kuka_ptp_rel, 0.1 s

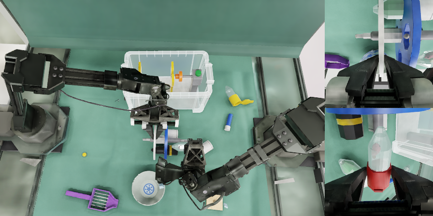R joints 33 20 11 -39 87 43, -65 -111 99, 73 3 -69, 69 1 73, 37. L joints 6 22 -4 -24 76 -77, -30 16 123, -41 -1 -91, 2 -100 0, 6. Camera -281 -12 924, 40 1 -92, 5 -100 1

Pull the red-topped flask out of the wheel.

R: PTP_REL {A1 0.04, A2 0.07, A3 -0.01, A4 -0.02, A5 -0.04, A6 0.02}
R: GRIP(0.4)
L: GRIP(0.0)
